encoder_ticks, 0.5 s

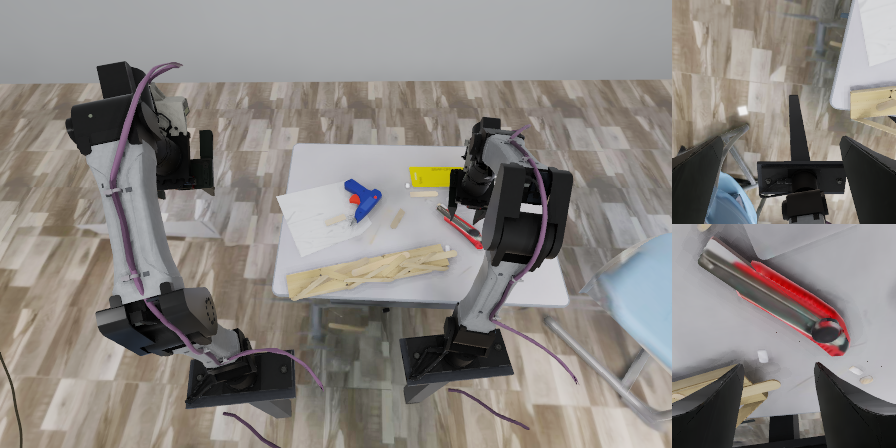R joints -16 105 75 -54 0 1, 309 -315 72, 11 -3 -99, -28 -96 0, 53. L joints 11 85 109 -87 5 11, 274 275 317, 45 0 -89, -1 -100 -1, 87. Camera -165 26 863, 52 -3 -85, -9 -100 -3
1869,3240,2898,1439,2048,2058,53,2173,3020,3293,1055,2103,2171,87

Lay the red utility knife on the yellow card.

1898,3280,2927,1451,2056,1650,63,2173,3020,3293,1055,2103,2171,87
